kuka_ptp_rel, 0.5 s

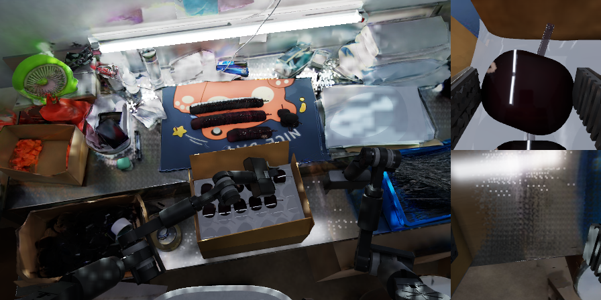R joints -70 75 101 -108 13 130 -7, 476 -436 173, 0 0 -100, -1 -100 0, 80. L joints -117 -111 152 -67 -23 44 18, 538 -215 174, 25 -77 -59, -97 -23 -11, 58. Camera 53 -19 1314, 47 0 -88, -2 -100 -2

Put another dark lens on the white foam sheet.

L: PTP_REL {A1 0.12, A2 -0.11, A3 -0.20, A4 -0.16, A5 0.41, A6 0.48, A7 0.34}
L: GRIP(51.2)
